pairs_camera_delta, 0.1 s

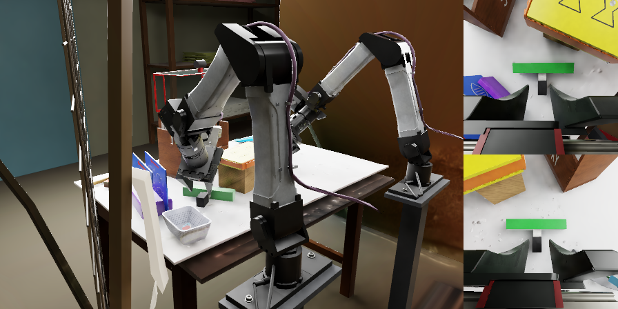R 147 2 1259, -74 66 -10, -40 -32 86, 46. L -80 84 983, 15 50 86, 96 15 -25, 47. Camera 427, -1 -95 -31

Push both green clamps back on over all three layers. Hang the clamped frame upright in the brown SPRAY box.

R: position x=+2 y=+9 z=+2 rotation rx=-0.9 ry=+0.3 rz=-1.1 grip=+1 | L: position x=+2 y=+17 z=+4 rotation rx=-2.5 ry=+0.8 rz=-2.2 grip=-1
